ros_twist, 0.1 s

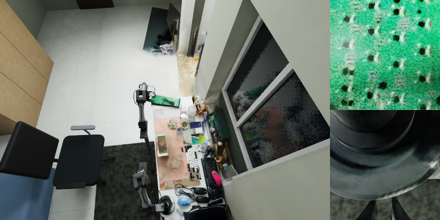R 133 -524 7, 33 2 -94, 7 -100 1, 16. L 87 623 7, 48 -10 -87, -21 -98 0, 80. Camera 208 -498 1750, 2 48 -88, 100 -4 0

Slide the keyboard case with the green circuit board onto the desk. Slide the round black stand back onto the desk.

right_twist: {linear: {x: 0.035, y: 0.000, z: -0.001}, angular: {x: 0.00, y: 0.00, z: 0.00}}
right_gripper: {position: 0.016}
left_twist: {linear: {x: -0.083, y: 0.047, z: 0.007}, angular: {x: -0.03, y: 0.04, z: 0.44}}
left_gripper: {position: 0.080}
